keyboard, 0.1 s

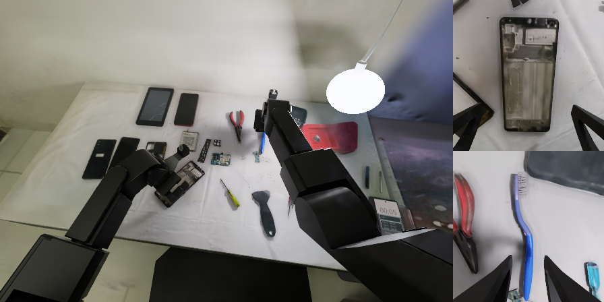R 146 592 439, 2 95 31, 99 2 -13, 36. L -165 593 233, 14 98 15, 73 0 -68, 99. Base. Camera 644, 1 86 50, 100 -1 0

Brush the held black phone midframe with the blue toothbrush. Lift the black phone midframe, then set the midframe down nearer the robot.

R> d1 f5 w1 x1 L> d5 f6 q1
